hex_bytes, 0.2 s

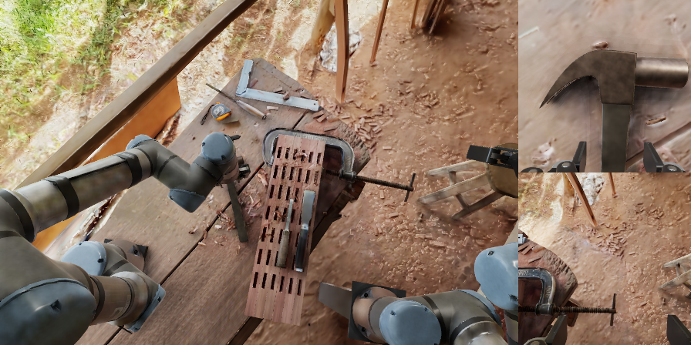R 480 599 214, 8 89 45, 98 1 -19, 87. L -96 969 254, 0 100 0, 96 0 28, 54. Camera 1013, 0 96 28, 100 0 0

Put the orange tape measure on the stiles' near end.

8008008008008008000008008037FD80080080061B
